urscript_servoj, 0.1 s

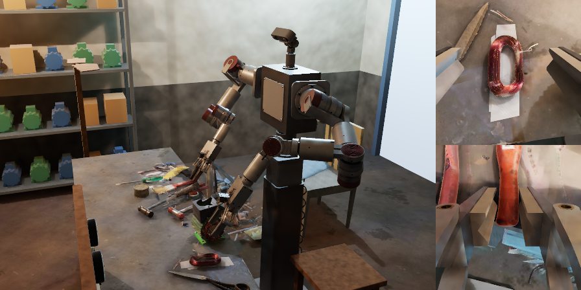R joints 132 -89 -132 -96 3 95 48, 395 -104 25, 62 14 -77, 22 -98 0, 20. L joints 63 24 -59 -98 -57 58 -29, 527 551 135, 55 -11 -83, -20 -98 0, 71. Camera 943 1736 899, -32 -88 -34, -94 35 0
servoj([2.3085, -1.5527, -2.3106, -1.6701, 0.0480, 1.6561, 0.8361]) # right
rq_move(194) # right
servoj([1.0917, 0.4204, -1.0306, -1.7167, -0.9864, 1.0171, -0.5108]) # left
rq_move(36) # left

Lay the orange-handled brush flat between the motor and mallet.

rq_move(255) # right
servoj([0.9510, 0.4456, -0.9941, -1.7103, -1.0146, 1.1679, -0.5478]) # left
rq_move(33) # left
